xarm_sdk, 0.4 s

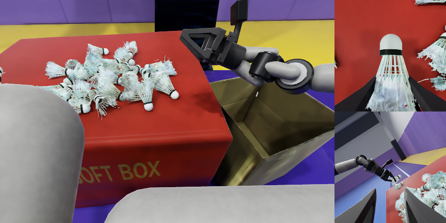R 443 9 636, 20 93 32, 85 -1 -52, 35. L 418 504 543, 42 11 -90, 24 -97 0, 36. Base. Camera 61 59 788, 69 -2 -72, -2 -100 0
right.set_servo_cartesian([443.0, 8.9, 635.6, -58.8, -52.4, -38.0])
right.set_gripper_position(333)
left.set_servo_cartesian([418.3, 503.9, 542.6, -179.7, -25.9, 13.7])
left.set_gripper_position(339)
base.move(0.0, 0.0, 0.0)

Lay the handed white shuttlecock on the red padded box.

right.set_servo_cartesian([443.0, 9.0, 631.6, -59.0, -52.2, -37.8])
right.set_gripper_position(350)
left.set_servo_cartesian([418.8, 567.2, 491.0, -180.0, -25.2, 14.1])
left.set_gripper_position(324)
